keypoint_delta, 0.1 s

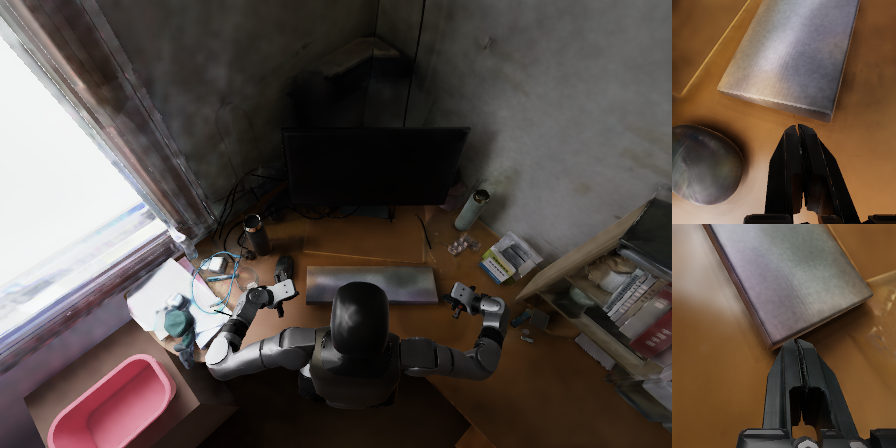R 366 1111 327, -61 68 40, 48 -9 87, 0. L -105 1102 336, 67 67 31, 32 12 -94, 0. Camera 1164, 1 88 47, 100 -2 0

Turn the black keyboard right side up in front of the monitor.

R502508502499500502500500502 L504510498500498501500498501
